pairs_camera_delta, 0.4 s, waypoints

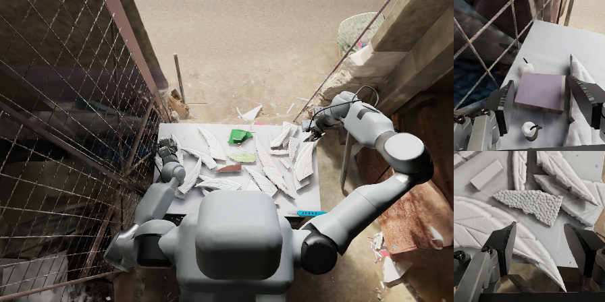R 358 -68 1330, -23 32 92, -6 -95 31, 49. L -308 -45 1450, -28 -44 85, 92 -38 11, 53. Camera 1389, -1 -31 -95

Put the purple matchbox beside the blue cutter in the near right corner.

R: position x=+0 y=+0 z=+0 rotation rx=+0.0 ry=-0.1 rz=-0.1 grip=+1 | L: position x=-3 y=+4 z=+6 rotation rx=+0.0 ry=+0.0 rz=-0.1 grip=-1
